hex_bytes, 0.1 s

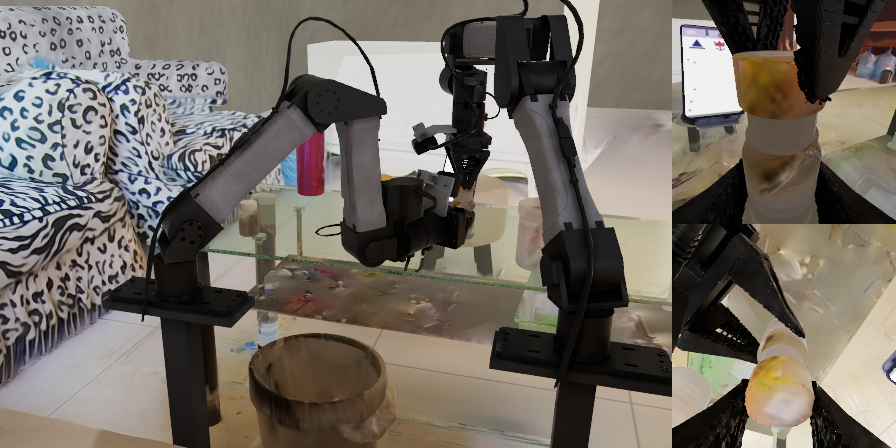R 234 301 1143, 0 100 1, -4 -1 100, 39. L 229 367 1137, 67 1 74, 74 0 -67, 43. Camera 412, 0 32 95, 100 0 0

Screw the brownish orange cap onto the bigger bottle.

7F97FE802800800800FFF8007FD7FD800800800FFF
